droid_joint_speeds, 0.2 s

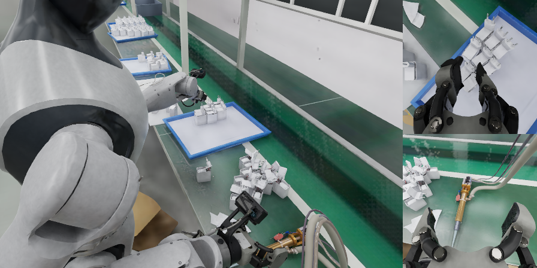R joints -127 -78 97 -135 -79 -5 16, 350 -244 191, 94 14 -29, 16 -99 2, 121. L joints 70 -68 -102 -85 75 31 -51, 502 572 144, 55 55 -63, 71 -70 0, 21. Camera 52 -552 768, 30 76 -57, 93 -37 0

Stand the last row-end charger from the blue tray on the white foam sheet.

[0.00, 0.00, 0.00, 0.00, 0.00, 0.00, 0.00, 0.00, -0.60, -0.17, 0.38, 0.66, 0.08, -0.07, 0.26, 0.83]
